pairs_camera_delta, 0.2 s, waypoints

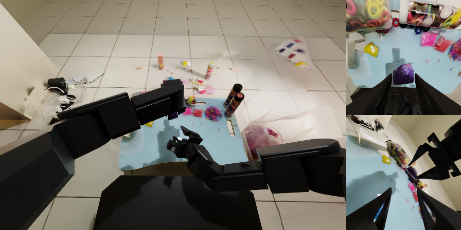R 26 76 582, -42 -54 73, 51 -81 -30, 56. L -2 -7 626, 0 50 87, 99 -14 8, 51. Base. Camera 646, 1 -52 -86

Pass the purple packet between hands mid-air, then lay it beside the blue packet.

R: position x=-5 y=+6 z=+1 rotation rx=+5.4 ry=+8.5 rz=-2.2 grip=-7 | L: position x=-6 y=+0 z=+1 rotation rx=+0.1 ry=-0.4 rz=+0.0 grip=-3 | base forward=+0 left=+0 turn_left=+0.0
